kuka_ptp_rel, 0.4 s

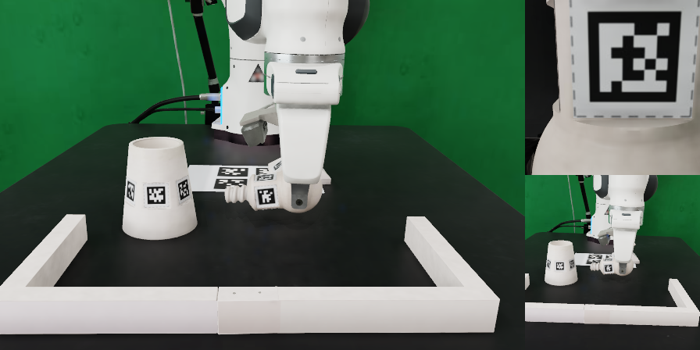R joints -11 23 11 -146 -23 168 -19, 435 37 43, 0 0 -100, -99 10 0, 58. Camera 989 -35 231, -95 5 -30, 4 100 2

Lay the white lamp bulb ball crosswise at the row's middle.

PTP_REL {A1 -0.21, A2 1.22, A3 -0.61, A4 0.40, A5 -0.60, A6 0.76, A7 -0.60}
GRIP(17.1)
